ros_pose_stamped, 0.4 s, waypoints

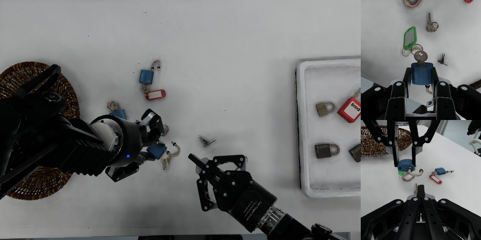R 304 -11 112, 59 73 -34, 80 -57 16, 0. L 323 70 118, -6 -34 -94, 81 -57 16, 30. Camera 311 5 703, 12 2 -99, 1 -100 -2
right_pose: {position: {x: 0.3041, y: -0.0108, z: 0.1116}, orientation: {x: -0.706, y: -0.415, z: -0.538, w: 0.203}}
right_gripper: {position: 0.0000}
left_pose: {position: {x: 0.3228, y: 0.0695, z: 0.1181}, orientation: {x: 0.880, y: 0.440, z: -0.105, w: 0.141}}
left_gripper: {position: 0.0302}

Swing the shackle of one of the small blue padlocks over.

right_pose: {position: {x: 0.3259, y: 0.0150, z: 0.1044}, orientation: {x: -0.706, y: -0.415, z: -0.537, w: 0.201}}
left_pose: {position: {x: 0.3228, y: 0.0695, z: 0.1181}, orientation: {x: 0.877, y: 0.447, z: -0.104, w: 0.139}}
left_gripper: {position: 0.0000}
